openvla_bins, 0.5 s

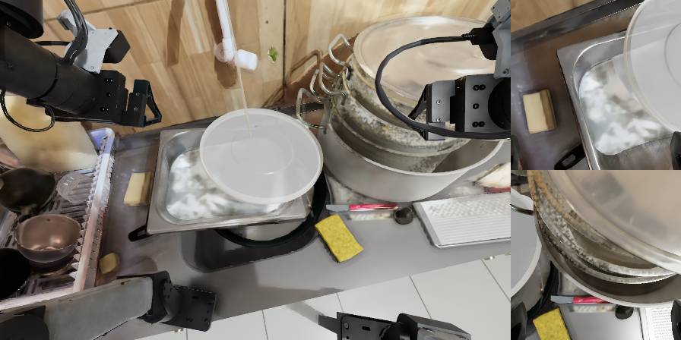R 276 -76 324, 5 -8 100, 100 -5 -5, 94. L -215 -95 382, 14 6 99, 98 10 -14, 98. Camera 716, -9 -51 -86

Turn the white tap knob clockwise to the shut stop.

90 107 146 155 107 97 229 128 128 128 128 128 128 255
